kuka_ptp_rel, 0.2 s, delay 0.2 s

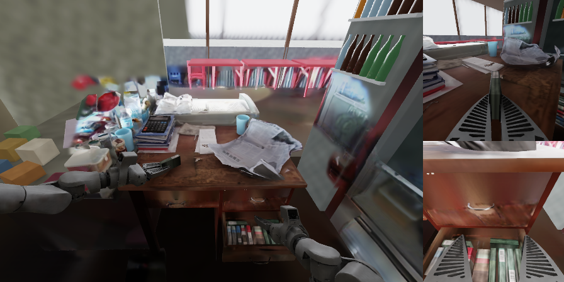R joints -76 -43 -13 -122 49 -26 -32, 486 -243 -129, 78 3 -62, 4 -100 -1, 119. L joints -25 65 127 -75 -84 -35 -31, 640 217 28, 63 -71 -31, -75 -66 0, 18. Base. Camera 44 25 551, 84 -2 -54, -1 -100 1

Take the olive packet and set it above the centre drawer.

R: PTP_REL {A1 4.40, A2 2.43, A3 -1.06, A4 4.41, A5 1.45, A6 -2.93, A7 -0.79}
R: GRIP(120.0)
L: PTP_REL {A1 0.48, A2 -0.41, A3 -0.11, A4 0.52, A5 -0.22, A6 -0.34, A7 -0.12}
L: GRIP(14.8)
